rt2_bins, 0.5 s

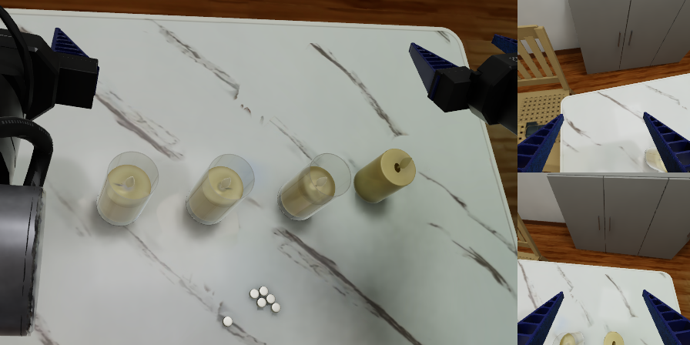R 442 -204 259, 81 16 -56, 18 -98 -1, 103. L 437 225 244, 81 -11 -58, -13 -99 0, 103. Camera 151 199 716, 31 -34 -89, -11 -94 32

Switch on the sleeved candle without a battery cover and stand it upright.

0 99 139 96 125 136 132 0 128 128 128 128 128 128 0
